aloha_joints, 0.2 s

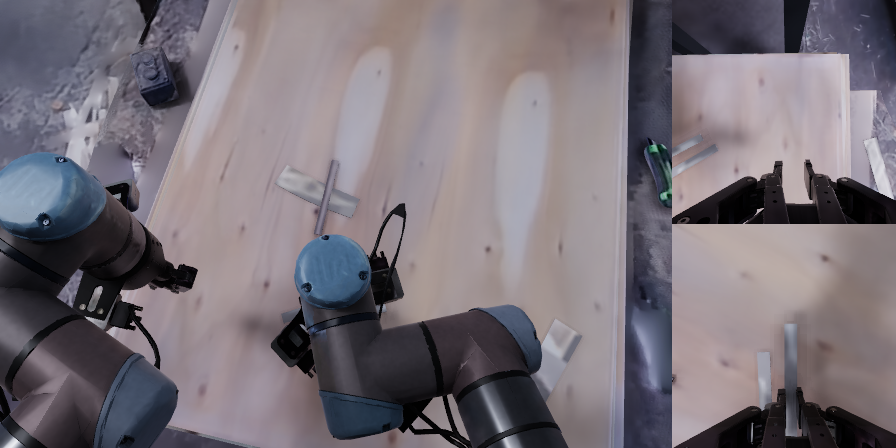R joints 115 -67 91 -114 -91 -92, 512 52 137, 0 0 -100, -89 -46 0, 13. L joints 71 -90 104 -104 -90 -18, 496 297 237, 0 0 -100, 1 100 0, 26. Camera 395 24 907, 34 8 -94, 22 -98 0
[1.235, -1.569, 1.819, -1.809, -1.570, -0.316, 0.30, 2.004, -1.162, 1.587, -1.988, -1.581, -1.599, 0.15]

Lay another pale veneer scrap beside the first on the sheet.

[1.247, -1.575, 1.818, -1.802, -1.570, -0.326, 0.31, 2.031, -1.123, 1.572, -2.013, -1.581, -1.626, 0.03]
